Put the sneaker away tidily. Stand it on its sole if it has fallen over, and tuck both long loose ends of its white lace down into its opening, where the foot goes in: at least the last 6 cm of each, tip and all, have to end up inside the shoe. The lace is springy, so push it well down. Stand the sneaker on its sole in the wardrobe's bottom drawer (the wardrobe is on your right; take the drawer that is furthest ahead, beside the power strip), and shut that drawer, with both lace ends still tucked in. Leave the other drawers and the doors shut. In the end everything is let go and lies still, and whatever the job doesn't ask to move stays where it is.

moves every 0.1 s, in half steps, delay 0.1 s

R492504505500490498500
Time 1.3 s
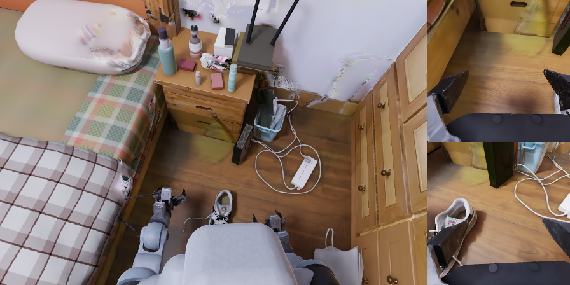C562 R566806323486558580598498518101e598728182 L462800351510555583599499488101e446752199

R485510513498480496500
R478514521498470494492
R474516524498464494492
R474520524496462494489
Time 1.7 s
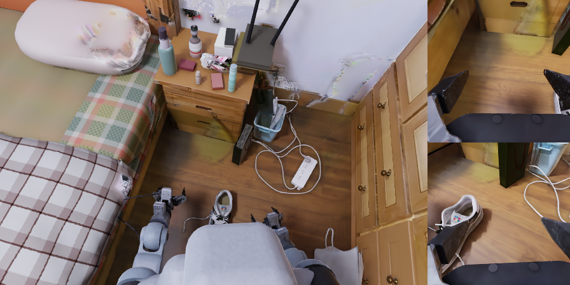C562 R562808326475559576594497534098e606730187 L462800351510555583599499488101e446752199

R474520526496462494493
R474520526498462494492
R474520526499462492495
R474522524497462492493
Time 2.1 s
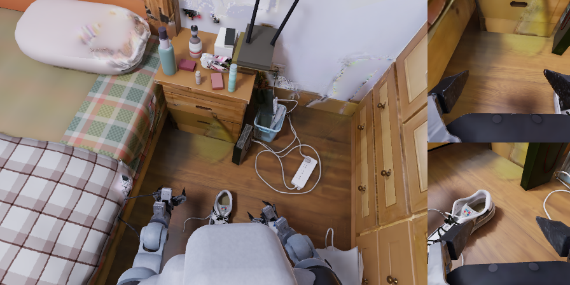C562 R556811330457562566581494559087e618733202 L462800351510555583599499488101e446752199

R474520526497462492495
R476520526499462492492
R476520528498462494494
R476520528496462494492
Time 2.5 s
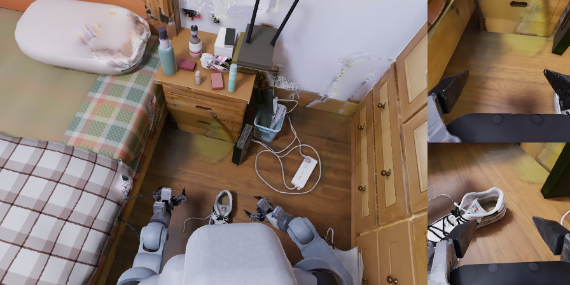C562 R550815335444566550561492579079e627736219 L462800351510555583599499488101e446752199

R478520529499464492495
R476520528499464492492
R474522526496462494495
R478520531498462494492
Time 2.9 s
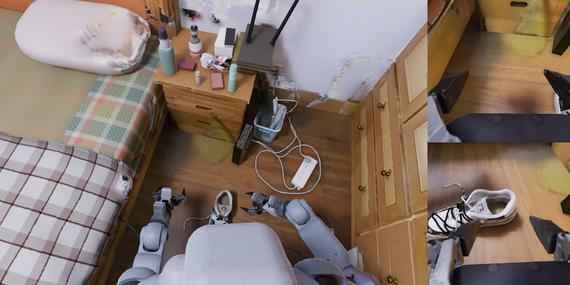C562 R543819339435569531536492593070e629740237 L462800351510555583599499488101e446752199

R480520531499464492495
R474520528498464494492
R472518530498462494495
R476522530496462494492
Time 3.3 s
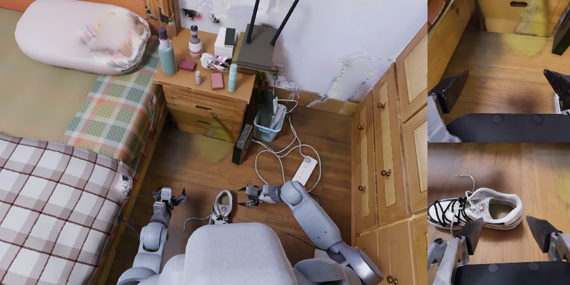C562 R538822343432572512509492599062e625743256 L462800351510555583599499488101e446752199

R476520532496464494495
R478520531499464492492
R476520528498464494495
R476520528496464494492
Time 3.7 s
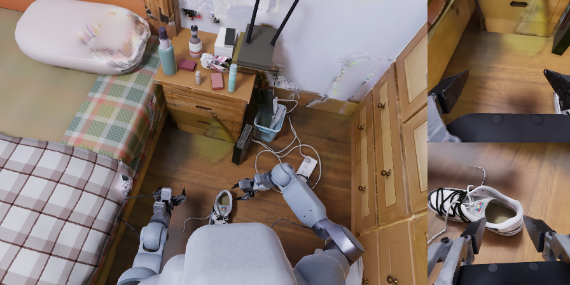C562 R532826348435575492480494598054e616744275 L462800351510555583599499488101e446752199

R478520527497466492494
R488512521498480494500e467478568
R491512517498484496495e474474558
R497516512498480496500
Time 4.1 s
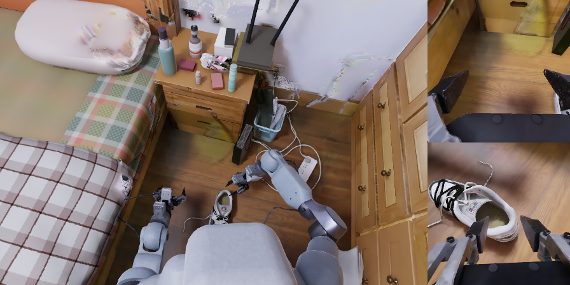C562 R528829352440577478461496592047e606742291 L462800351510555583599499488101e446752199

R487510513498480496500
R491508513498486496500
R497506510498492498500e486480531
R499506508498492498500e488476531
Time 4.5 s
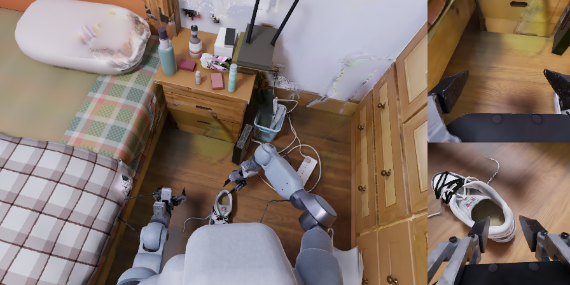C562 R525830354445578470450498586044e598739300 L462800351510555583599499488101e446752199

R501510508500488496500
R491508509500488496500
R491506507498490498500
R500504506e484484521
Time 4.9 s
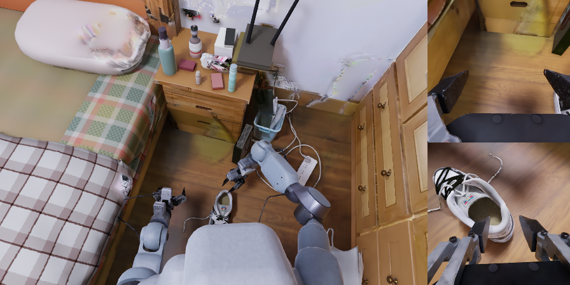C562 R524831356449578465443499582044e594736306 L462800351510555583599499488101e446752199

R504502504e501486512
R508504503
R504500502
hold
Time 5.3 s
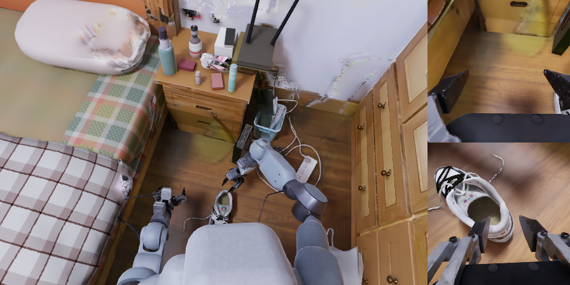C562 R524832356450578464442500581044e592734308 L462800351510555583599499488101e446752199

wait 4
R494518496
R490538493
R483556485500502498500
R483562479e470510500
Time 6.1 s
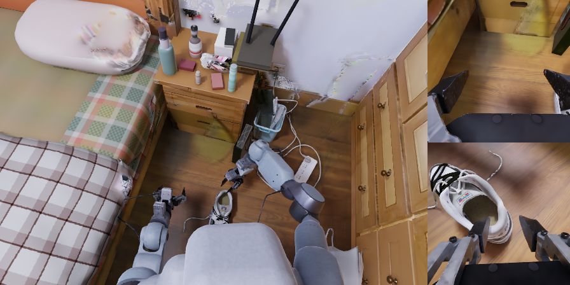C562 R522836356449579465442499582044e589735309 L462800351510555583599499488101e446752199

R484552477
R489542483
R499528490500500498473
R507520490500500496473
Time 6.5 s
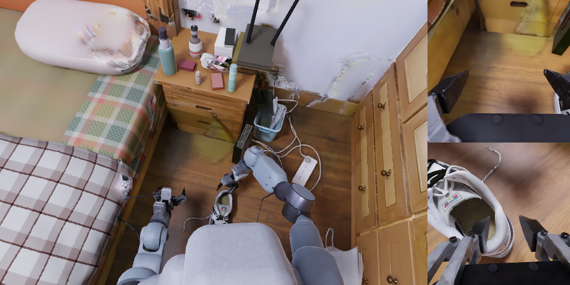C562 R517844353448578465443498582040e583736309 L462800351510555583599499488101e446752199

R510512495500500496464
R504508498500502498477
R504506498500502500480
R504506498500502500481
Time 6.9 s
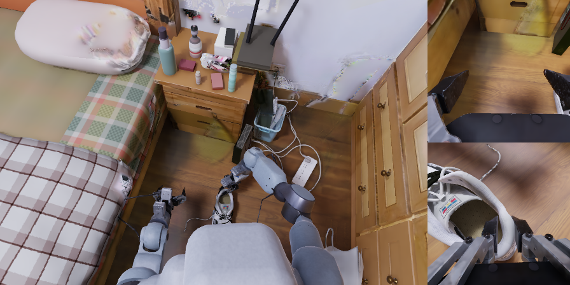C562 R518845352449579465442499582020e583737309 L462800351510555583599499488101e446752199

R504506498500502498481
R504506498
R504506498
R504500498
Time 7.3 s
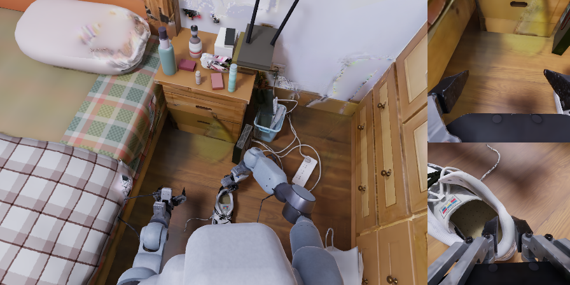C562 R518845352449579466443499582020e584737308 L462800351510555583599499488101e446752199

R504496498e508492505
R506468498498502500490e538486501
R508440501498502500490
R507408509498510504490
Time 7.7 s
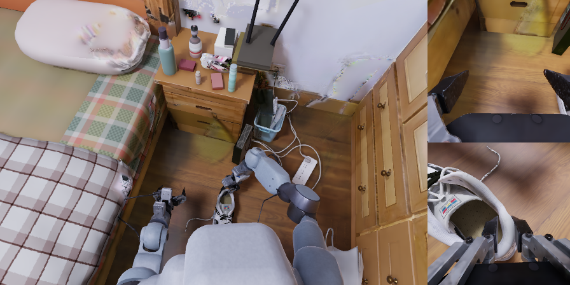C562 R520842352450579466445501583020e590735308 L462800351510555583599499488101e446752199

R505392510496518506490
R509402509496518504490
R508416503496516504490
R500450500498508504490
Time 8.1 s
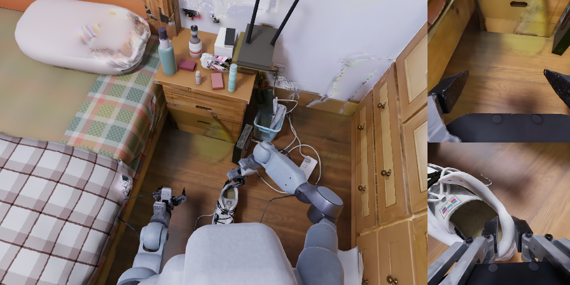C562 R524824354445578470456503590020e605731305 L462800351510555583599499488101e446752199

R496480498e514488501
R492496497e504492504
R496496500
R498494502
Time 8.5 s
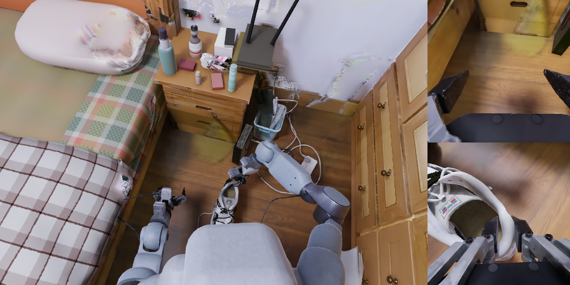C562 R524820354443577471458503591020e609729304 L462800351510555583599499488101e446752199

R498496502
hold
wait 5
R502492502502512502490
R506486504502522502490
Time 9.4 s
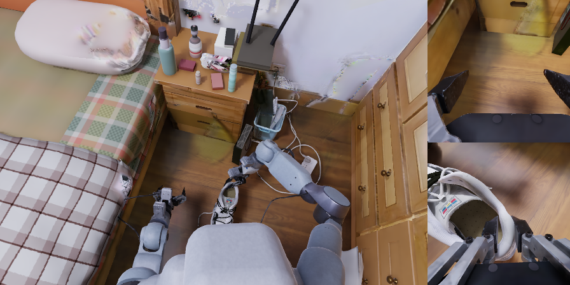C562 R524820354442577472459503591020e610729303 L462800351510555583599499488101e446752199

R512480503504530502490
R508476501504534504490
R508474499506536506490
R508474499506536504490
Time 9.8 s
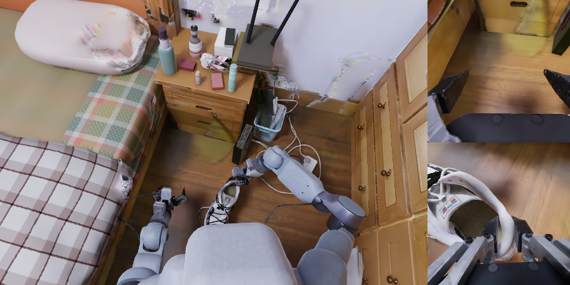C562 R526816357436576488482500598020e620729294 L462800351510555583599499488101e446752199

R510472499506536504490
R508470501506536506490
R508472499506536504490
R508474499504536504490
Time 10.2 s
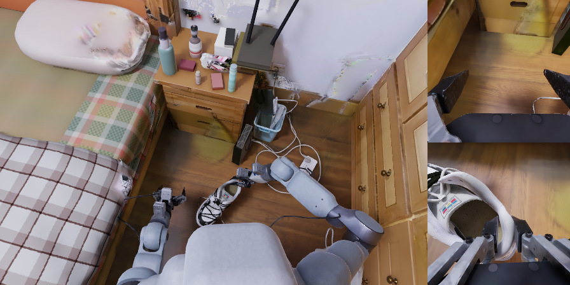C562 R529811359434574510510496599020e630728282 L462800351510555583599499488101e446752199

R506472498504536504490
R508474499504536504490
R506478496504536502490
R504480496502536502490
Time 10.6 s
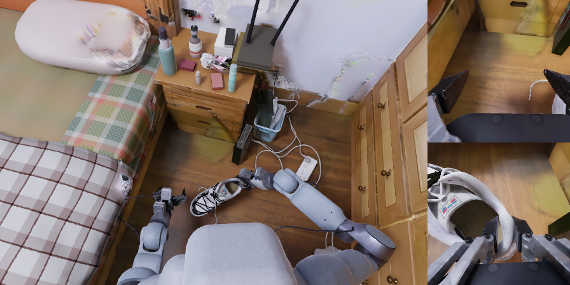C562 R532807360438572530537494593020e635729270 L462800351510555583599499488101e446752199

R502480496500536502490
R504480498500536502490
R502480500502536504490
R502478498502538504490e492518469
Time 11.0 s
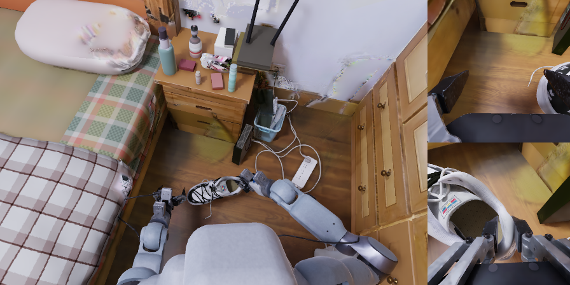C562 R535804361448572546562494579020e635732262 L462800351510555583599499488101e446752199

R504480498500538502490e490516475
R502480498502536500490
R500480498502536502490
R502478498502536504490e469534480
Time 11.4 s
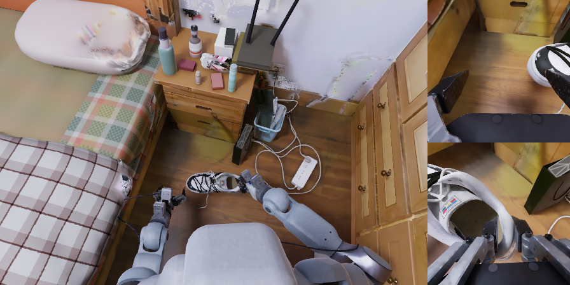C562 R537801361463572559581494558020e631738255 L462800351510555583599499488101e446752199

R506480500502538504490e471528488
R504482498502536502490
R499494484500536502490
R504506474498538502490
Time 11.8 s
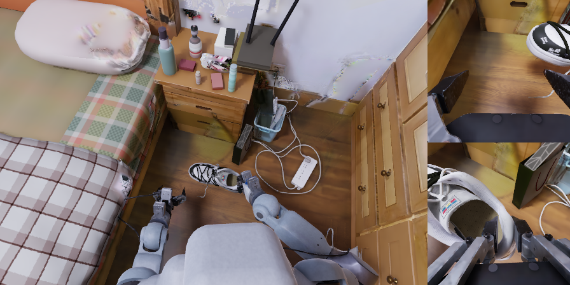C562 R539798361480571567594496533020e623745251 L462800351510555583599499488101e446752199

R507520462496538504490e463526479
R507526456496538504490e475516486
R511528455498536500490
R505530452498538502490
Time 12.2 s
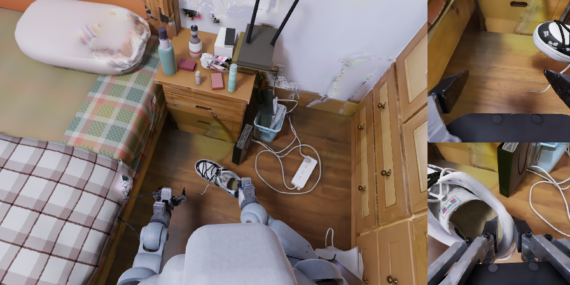C562 R542803354498573568600498505020e614752245 L462800351510555583599499488101e446752199

R508536450496538502490
R509538453496536502490e446522468
R509550459496528500490e456516471
R507560464496520498490
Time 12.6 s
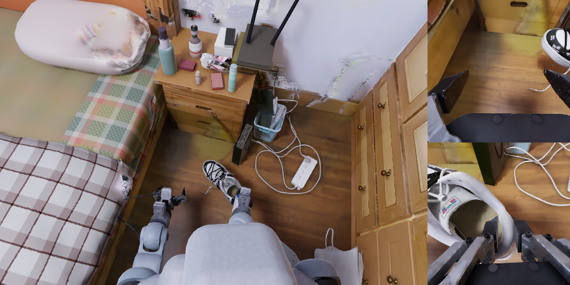C562 R544810345514575564598499479020e602758238 L462800351510555583599499488101e446752199

R504552472496514498490
R506552476496510496490
R503560480498508496490e470506476
R502570474498508496490e470506474
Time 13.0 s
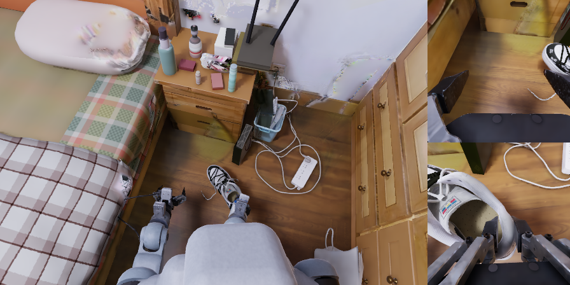C562 R544822340521577561595498469020e597759234 L462800351510555583599499488101e446752199

R504550478498506498490
R505542486498504498490
R501542490
R501544486498502496490
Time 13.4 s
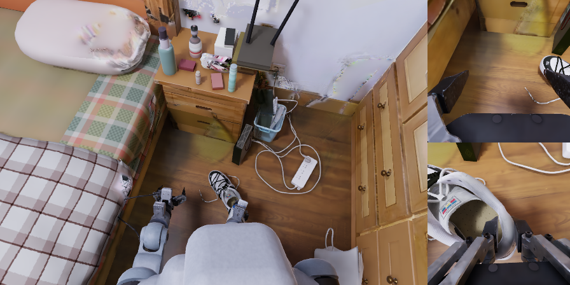C562 R545833336524578558594497465020e593760232 L462800351510555583599499488101e446752199

R503536488498504496490
R498528494
R500520500
R500516500
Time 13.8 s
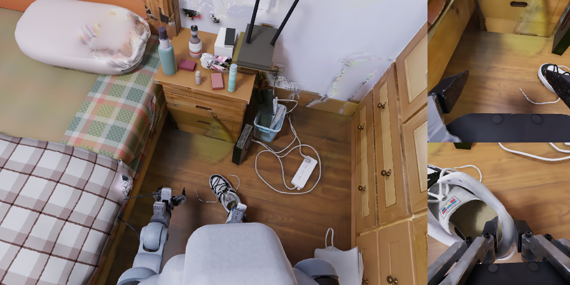C562 R545840334526578556593495463020e590761232 L462800351510555583599499488101e446752199

R498512500
R498508500e507500515
R498506502e509500517
R502508504
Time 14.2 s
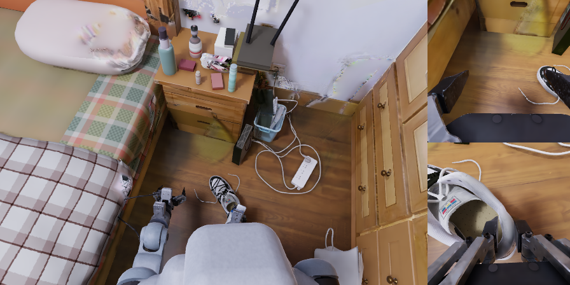C562 R544844333526578556593496463020e591761233 L462800351510555583599499488101e446752199

R502512502
R500506500
hold
hold
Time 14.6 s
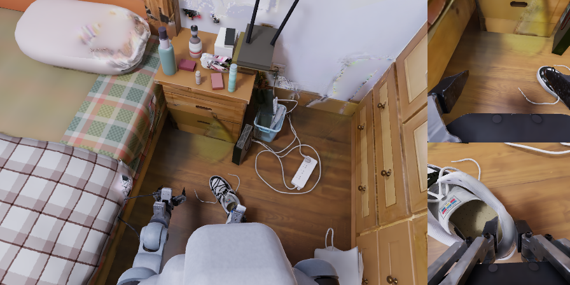C562 R545845333526578557593496463019e591761234 L462800351510555583599499488101e446752199

hold
R500500500500500498525
R500500500500500498525
R500502500500498498522
R502502498500498498507
hold
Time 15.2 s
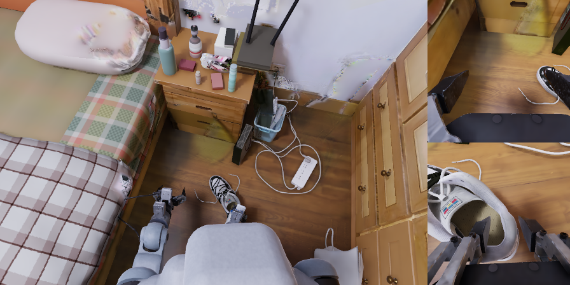C562 R544845334526578557593496463043e591761234 L462800351510555583599499488101e445752199

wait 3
R500500498
R500498498
R497480490 Le470494504
R491462483 Le460492505
R493444481
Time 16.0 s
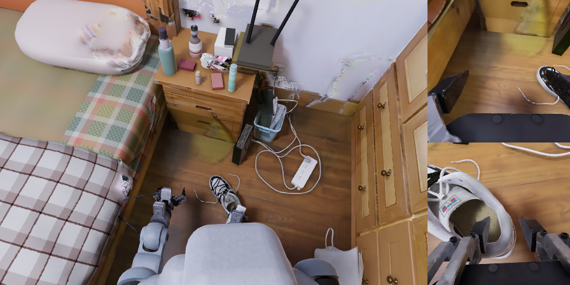C562 R545843332527578557593494463043e591761233 L462800351510556582599498489101e443752199

R501432484502502500500
R528440498504508498500 L504508504496496500492
R547454509504510496500 L508516507494494502492e478506523
R553470512504510496500 L512516505494496502494e472504524
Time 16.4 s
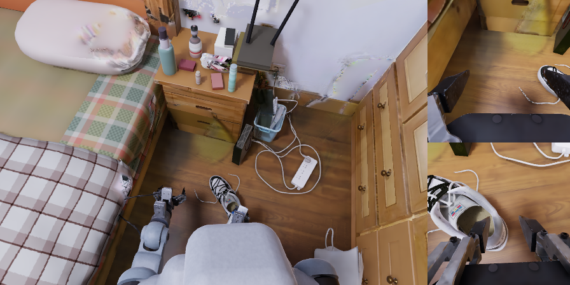C562 R548832330530577557592493461043e594759229 L462801351509557582600499490098e442752201

R553476516504510496500e501496480 L512524505490496503487
R561478516504512496500e498496478 L513532509488492505488
R567478519504512496500 L517532511488490505491
R543484515502508498500 L514524507492494501500e482510533
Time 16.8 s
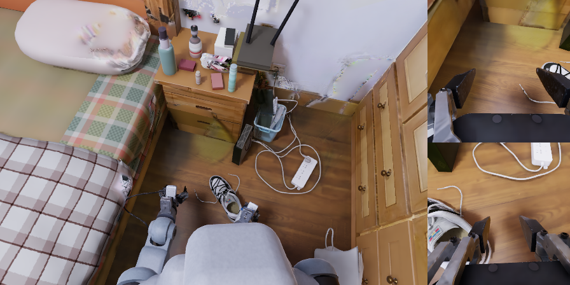C562 R560827333537574556588491454043e595758227 L465806353503563578600501495084e443755206

R545484515502508496500 L512524507490492501488e473508538
R557480518504510496500e495498486 L509534509485492507489
R571476523504512494500e493498483 L523536512486490505492
R545486511502508498500 L512526507492494503500
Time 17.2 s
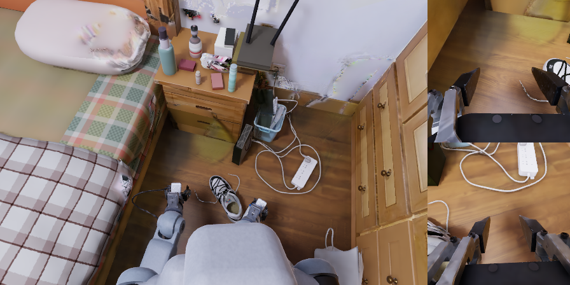C562 R571824336543571555585489449043e597757226 L467811355497569573600503501073e444758214

R543484513504508498500 L512526505490494503488e475506542
R557482516504510496500 L508534505486490505488e451506565
R571478521504512494500e492500493 L515536511485492507492
R547484515502508496500e485504491 L508526507489496507500
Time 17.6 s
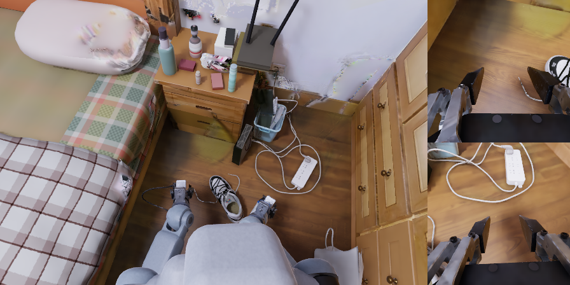C562 R582821339548569554581487443043e598757224 L471816357491574567600505508062e444761223

R545486509504510498500 L508528503490494505489e489504545
R557484510506512500500 L508536503488490505489
R571480513506512498500 L512540507485490507492
R545486509504508498500e494500494 L508530501490494505500e493502544
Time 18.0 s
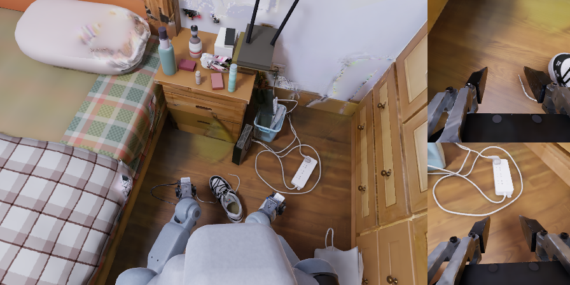C562 R594818341554566552577487437043e597757223 L474822359485578560599508513052e445762232

R546488507504508502505e491500487 L502528498496494504495
R558488504506512504505 L502536494496492504495
R576480505508514503500 L509542491494490504500e500500528
R548486503506508502500 L503530492496492502500e478496531
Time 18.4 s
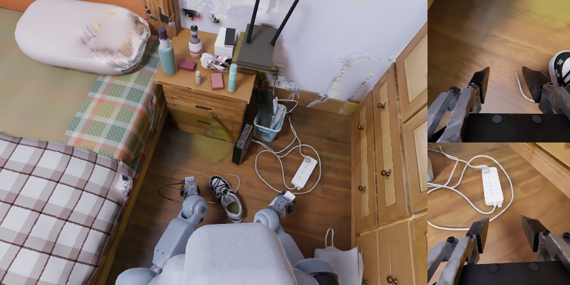C562 R605815342557565550572490432047e598756222 L477827360482580557598509518047e447763238

R548488503506508502500 L499528490500494502495
R558488504508512505500 L499534486502492502495
R576480505508514503500e503496490 L507544480500490500500e485496513
R550486504506508502500e497498492 L501536480498494500500e471494520
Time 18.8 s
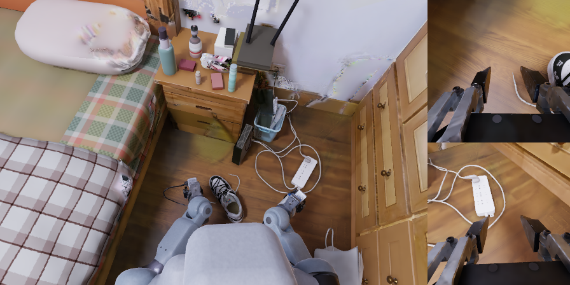C562 R617813343559564549568494427048e601755220 L480832359479579557597508524043e447763241

R548490501506510502505 L493530485500496504495
R558490502506512504505 L497534484502492502495
R574484503508514503500 L506544476502490500500
R552486504506508500500 L502536478500492500500e489498511
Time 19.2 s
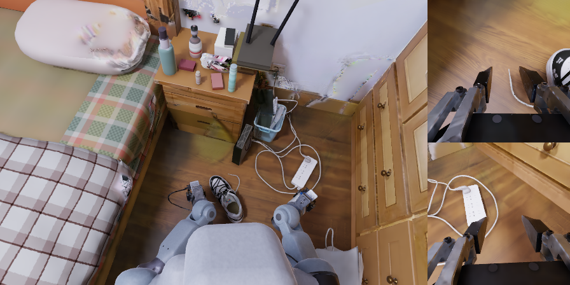C562 R628810343561563547562498422052e601754220 L482837359477578559596506529038e446763243

R548490501506508502500 L500538476498492502495e487496515
R560488502506510504500 L495536486502492502495
R578482502508514503500 L501544480502490500500
R552488502506510502500 L497534480500492502500
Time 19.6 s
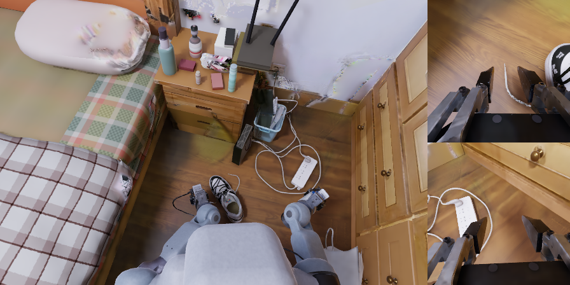C562 R639808344563563546557503418052e604753220 L485842357475576560594503534034e447763245

R550490504506508502505 L498536476498492502495e497498512
R560486506508510503505 L498540478500490500500e497498516
R578480506508514503500e501504512 L497542480502492502500
R550488504506510502500e495506510 L493534481500494502500
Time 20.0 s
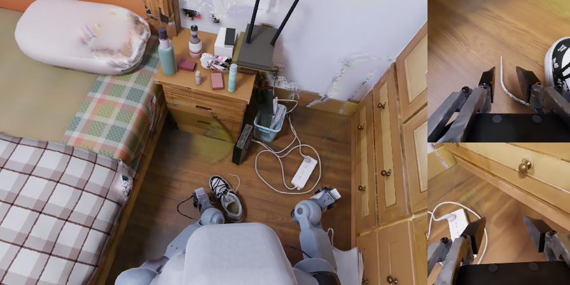C562 R651806344565562544551507414056e605752221 L488848355473575561592501539030e450764246

R550490504506510502500 L495530480498494502500
R554492504506510504500 L491528481498492502500e493498518
R560484504506510502500 L493528481498494502500e488496521
R548486503506508502500 L487520489500496504500
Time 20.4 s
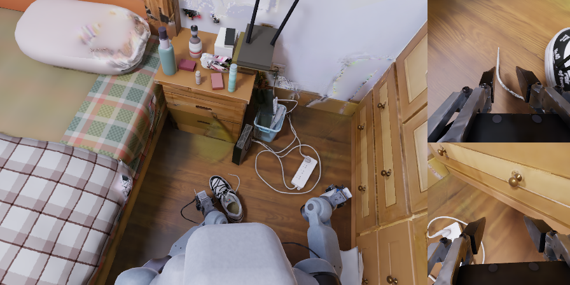C562 R662804345567561542545511411057e606753223 L491852354472574561590499543029e452764248

R528494502504506500500 L481518487
R524494502504504500500 L483514487
R524494504504504502500 L485510489e479496517
R526494502504506502500 L485508489e475494520
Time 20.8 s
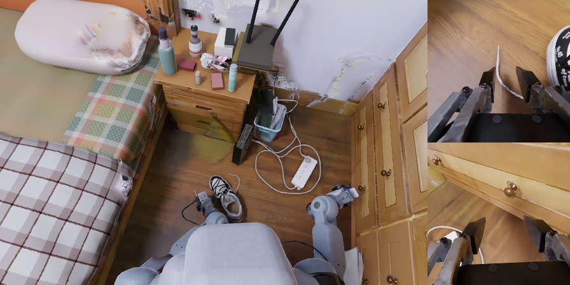C562 R668802345568561541542513410057e607753224 L491854353471574561590499543029e452764250

R520494503 L478506492
R516496503 L484506493
R516494503502502500500 L491506491
R516496503 L492504493
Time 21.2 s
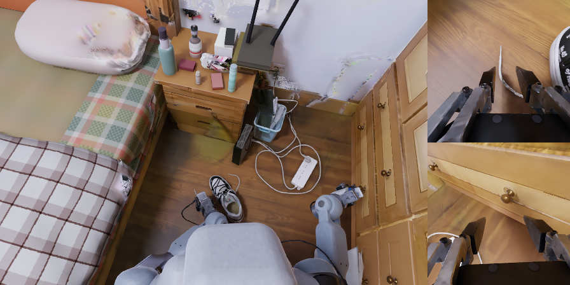C562 R672801345569561540540514409057e608753225 L489854353470574560590500544029e450763252

R514496503502504502500 L498502498e482494523
R510496503 Le482494525
R504498502 L500496504
hold
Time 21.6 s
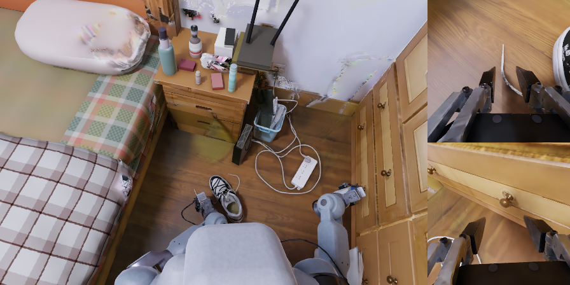C562 R674801345569561539538515409057e608753226 L489854352470574560590501544029e448763254

L500502496
hold
hold
hold
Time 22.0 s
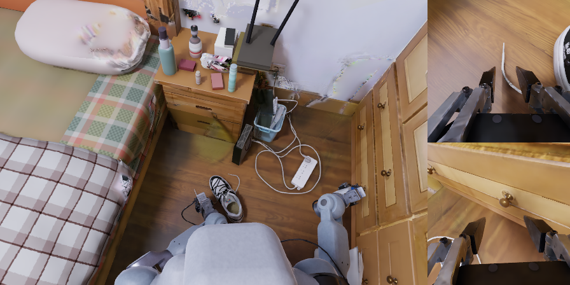C562 R674801345569561539538515409057e608753226 L489855352470574560590501544029e448763254

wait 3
L498504504
L495508508
L493512510
L493512508
